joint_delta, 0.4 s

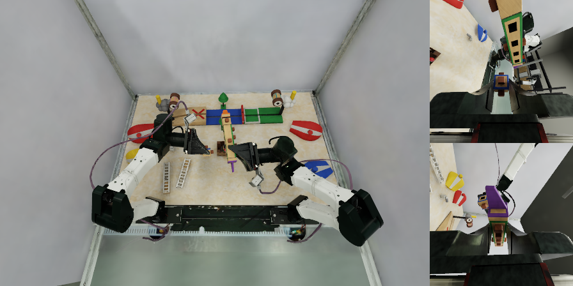R joints 34 61 29 38 -64 -102, 189 -20 306, -13 99 6, -27 -10 96, 31. L joints -18 70 50 -9 75 -31, 199 72 271, -7 -99 -11, -53 -6 85, 31. Camera -156 12 972, 49 4 -87, 1 -100 -4

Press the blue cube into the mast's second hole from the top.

R501501491502508489469 L487498545506489297469
